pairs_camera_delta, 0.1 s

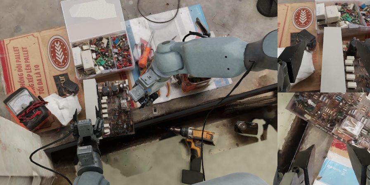R -6 39 1277, -34 48 81, -65 -74 16, 41. L -177 58 1176, -15 -72 67, 99 -16 5, 63. Camera 1327, 0 -28 -96

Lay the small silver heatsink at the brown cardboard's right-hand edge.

R: position x=+23 y=-7 z=+6 rotation rx=+4.0 ry=-2.2 rz=-17.6 | L: position x=-3 y=+0 z=-6 rotation rx=+0.3 ry=+0.0 rz=-0.1 grip=+1
